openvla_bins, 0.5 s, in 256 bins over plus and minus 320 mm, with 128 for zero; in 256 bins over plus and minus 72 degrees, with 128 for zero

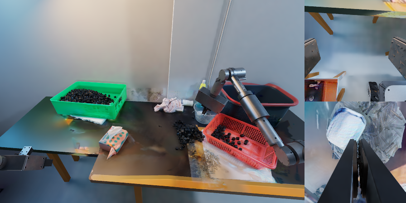R 314 70 880, -3 64 77, 73 54 -42, 1. L -456 246 581, -2 39 92, 100 1 2, 78. Base. Camera 606, 0 -83 -55

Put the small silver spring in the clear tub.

126 131 130 128 128 128 1 128 128 128 128 128 128 255 128 128 128
